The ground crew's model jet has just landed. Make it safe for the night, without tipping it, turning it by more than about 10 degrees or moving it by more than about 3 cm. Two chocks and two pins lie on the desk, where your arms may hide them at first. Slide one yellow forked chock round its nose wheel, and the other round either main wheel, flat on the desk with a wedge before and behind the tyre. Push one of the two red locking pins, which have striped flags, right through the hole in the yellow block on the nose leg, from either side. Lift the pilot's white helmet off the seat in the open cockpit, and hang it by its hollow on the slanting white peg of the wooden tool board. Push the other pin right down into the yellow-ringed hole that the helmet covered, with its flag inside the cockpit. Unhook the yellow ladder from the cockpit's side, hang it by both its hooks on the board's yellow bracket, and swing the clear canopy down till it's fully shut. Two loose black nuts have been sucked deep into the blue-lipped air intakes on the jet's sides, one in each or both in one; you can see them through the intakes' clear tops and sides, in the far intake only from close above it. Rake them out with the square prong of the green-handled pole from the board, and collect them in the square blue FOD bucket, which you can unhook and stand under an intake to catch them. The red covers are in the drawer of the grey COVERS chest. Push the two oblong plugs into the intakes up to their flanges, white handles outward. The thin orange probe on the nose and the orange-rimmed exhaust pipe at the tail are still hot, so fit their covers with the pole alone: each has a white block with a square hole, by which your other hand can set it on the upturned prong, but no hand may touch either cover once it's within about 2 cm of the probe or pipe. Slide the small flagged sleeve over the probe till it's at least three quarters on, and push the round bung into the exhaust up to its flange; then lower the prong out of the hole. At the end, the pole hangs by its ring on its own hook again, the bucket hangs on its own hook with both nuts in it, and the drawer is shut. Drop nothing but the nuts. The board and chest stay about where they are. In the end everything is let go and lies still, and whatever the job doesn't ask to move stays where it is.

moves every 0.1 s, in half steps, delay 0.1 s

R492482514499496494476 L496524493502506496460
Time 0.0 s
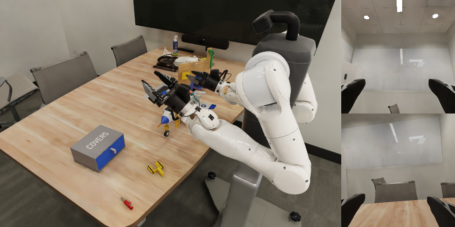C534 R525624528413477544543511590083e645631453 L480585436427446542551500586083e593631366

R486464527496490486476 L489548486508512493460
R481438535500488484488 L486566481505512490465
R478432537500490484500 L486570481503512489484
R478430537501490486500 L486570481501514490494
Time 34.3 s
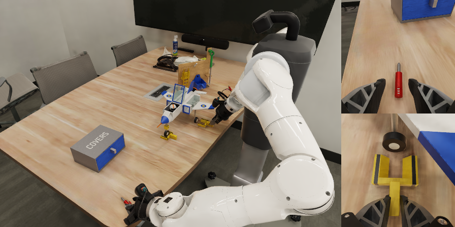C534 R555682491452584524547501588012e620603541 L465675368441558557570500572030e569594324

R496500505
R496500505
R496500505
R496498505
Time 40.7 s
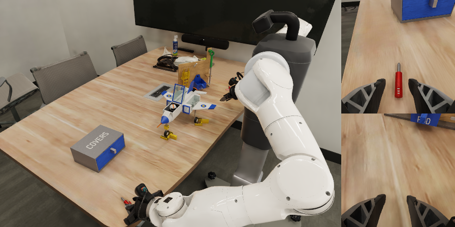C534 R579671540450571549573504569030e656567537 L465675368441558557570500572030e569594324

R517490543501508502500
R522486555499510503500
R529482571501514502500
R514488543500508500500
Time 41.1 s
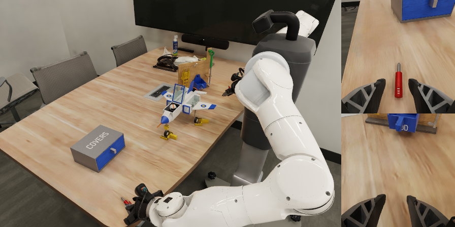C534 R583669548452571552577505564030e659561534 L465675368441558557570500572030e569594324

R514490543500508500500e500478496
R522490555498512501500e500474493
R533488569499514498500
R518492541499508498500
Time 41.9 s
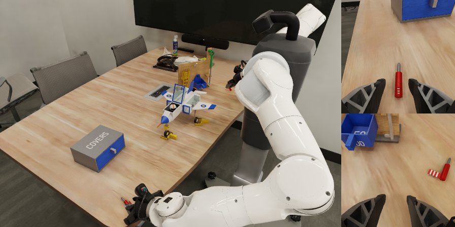C534 R593666569462573556587507549030e662554530 L465675368441558557570500572030e569594324

R514496543499512498500
R524502555495518496500
R525498569496520498500
R525504564495524496500
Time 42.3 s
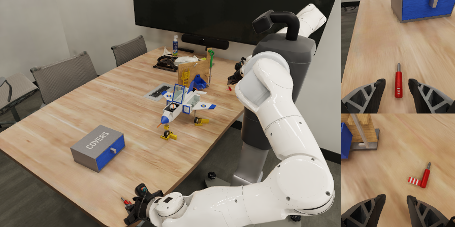C534 R599666581471576559593507537030e663554529 L465675368441558557570500572030e569594324

R520508556495524496500
R514508546495518496500
R507504526496510498500
R504506521496512498500
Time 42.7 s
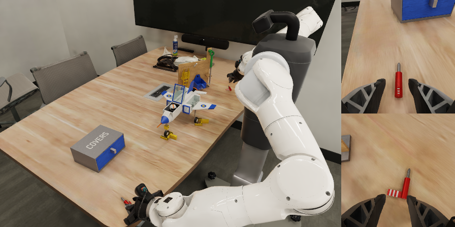C534 R603668591483579559597505522030e661558531 L465675368441558557570500572030e569594324

R505512520495514496500
R504510521498512497500
R503508517498512497500
R501508513496510498500
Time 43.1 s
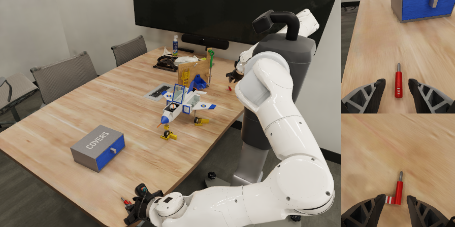C534 R605670595491581558599503512030e660561533 L465675368441558557570500572030e569594324

R500508512497508499500
R502508511498510497500
R499510510498510497500
R496506509499506498500
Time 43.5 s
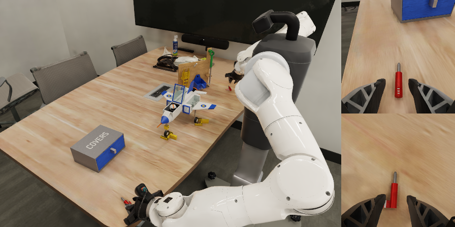C534 R606672597497582557600500505030e658563535 L465675368441558557570500572030e569594324

R499502505
hold
hold
hold
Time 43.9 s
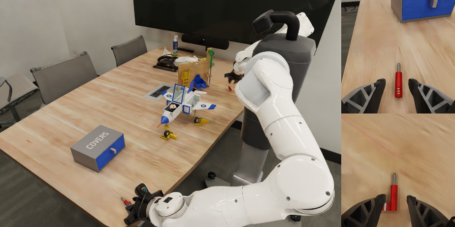C534 R606673597499582557600500503030e657565536 L465675368441558557570500572030e569594324

R498510504
R498522508
R501530509
R503530510
R503518505
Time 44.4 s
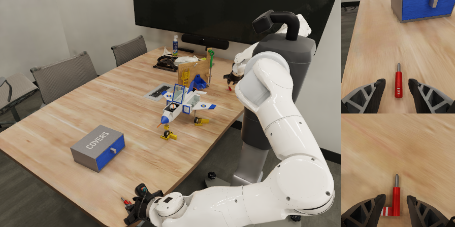C534 R605676599498583556600500503030e655567537 L465675368441558557570500572030e569594324

R502516503
R502520503
R502520503
R504512502
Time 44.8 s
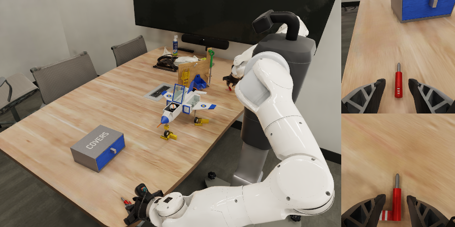C534 R605679600498583556600500503030e653569539 L465675368441558557570500572030e569594324

R504510502
R504514502
R502516503
R502518503497500499500
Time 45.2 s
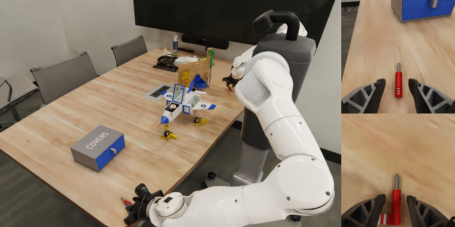C534 R605682601498582557600500503030e652570539 L465675368441558557570500572030e569594324

R504512502497500499470
R504506500499500498470
R503502498500500500484
R502502496500500500490
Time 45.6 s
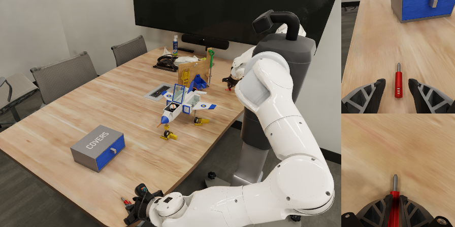C534 R605683602498583556600500503011e651571540 L465675368441558557570500572030e569594324

R502504496500500500490
R502504496499500498490
R503502498
R502502496
R502502496
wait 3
R500478496497498499490
R496456493496496500490
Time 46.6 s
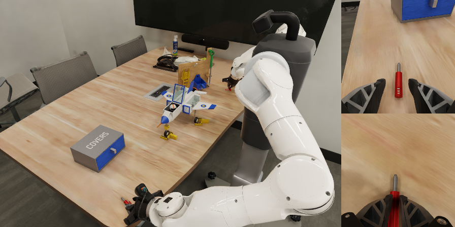C534 R606683601499583555600499503011e652571539 L465675368441558557570500572030e569594324

R473438486489488505490
R458434474480480505490
R445428459481480507490
R435426446482480509490
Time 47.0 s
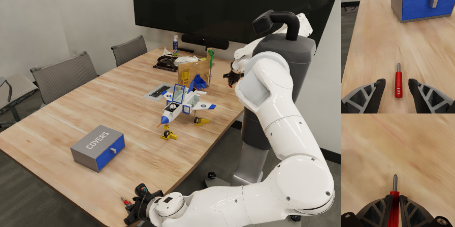C534 R602673594494590543599500513011e657565536 L465675368441558557570500572030e569594324

R437440447486484508490
R446450458492488507490
R451456457492488507490
R466468479496494505490
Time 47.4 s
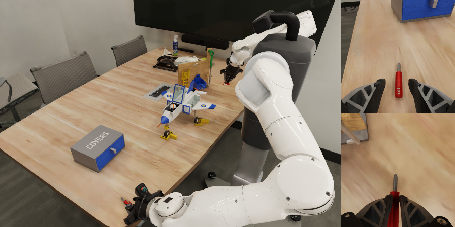C534 R593664583488594532597504523011e660562534 L465675368441558557570500572030e569594324

R468470478498496504490
R458464462496494505490
R450460453495490508490
R467470476497494507490e497490499
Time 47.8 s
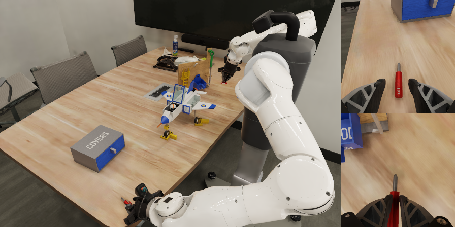C534 R586658574485595526596508528011e660561533 L465675368441558557570500572030e569594324

R468472475498496504490e497490502
R462470460496494505490
R451466450495490508490
R467474473498494504490
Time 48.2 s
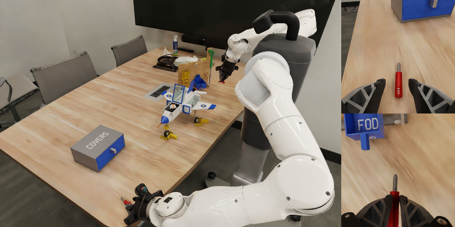C534 R579653565482596521594511532011e660560533 L465675368441558557570500572030e569594324

R466474471499496505490
R458470458497494507490
R450466448497492507490
R466476471499496505490
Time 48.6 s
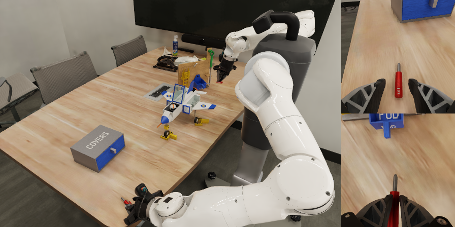C534 R573649556480596517592513536011e659561534 L465675368441558557570500572030e569594324

R466478471499496505490
R459472459497494507490
R449468447496492509490
R468478470499496505490
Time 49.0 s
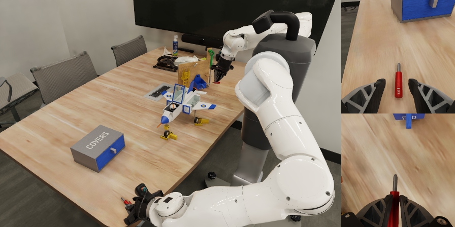C534 R567645547477596512590517539011e657563536 L465675368441558557570500572030e569594324

R467480469499496505490
R460476457499496505490
R452472445498492508490
R466478467500496507490
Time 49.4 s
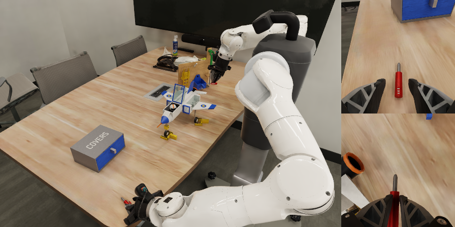C534 R561642538475596509588519542011e653567538 L465675368441558557570500572030e569594324

R469482468499496505490
R460480454497496507490
R453478442498494508490
R468482466500496507490
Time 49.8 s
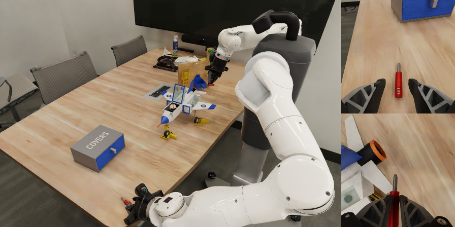C534 R554640528472596506586522545011e648571541 L465675368441558557570500572030e569594324

R468484466499496505490
R460484454497496507490
R454484439496492509490
R470488467500496507490
